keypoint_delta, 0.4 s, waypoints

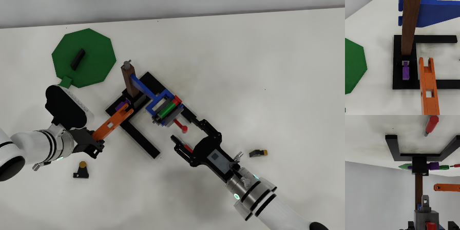R 30 881 232, -69 14 71, -71 2 -70, 52. L -175 941 231, 22 94 27, 71 4 -71, 22. Camera 1038, 0 96 29, 100 0 0

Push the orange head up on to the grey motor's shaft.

R490504512503500503497500497 L499501499486498516518500484
